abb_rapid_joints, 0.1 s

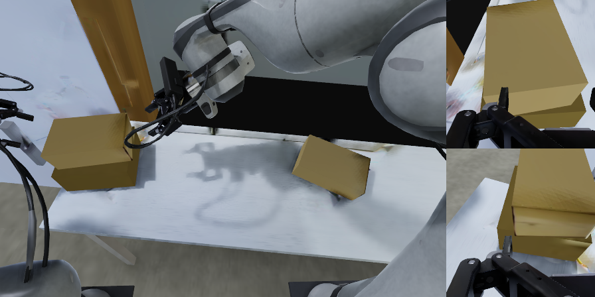R joints 16 22 20 -114 71 134 55, 469 192 217, -16 81 -57, 97 24 8, 87. L joints 13 23 37 -111 -48 81 -20, 428 514 217, 10 -82 -56, -99 -4 -10, 88. Camera -6 3 711, 61 -5 -79, -2 -100 4
T_ROB_R: MoveAbsJ [15.9,22.0,20.4,-113.7,70.7,134.2,55.0], vmax, fine, tool0;
T_ROB_R: g_MoveTo 87.1;
T_ROB_L: MoveAbsJ [13.2,23.3,37.2,-111.5,-48.2,80.7,-19.9], vmax, fine, tool0;
T_ROB_L: g_MoveTo 87.6;

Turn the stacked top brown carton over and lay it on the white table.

T_ROB_R: MoveAbsJ [16.5,25.5,21.2,-110.7,73.5,135.1,55.5], vmax, fine, tool0;
T_ROB_L: MoveAbsJ [14.8,26.2,36.8,-109.4,-50.2,78.6,-21.8], vmax, fine, tool0;
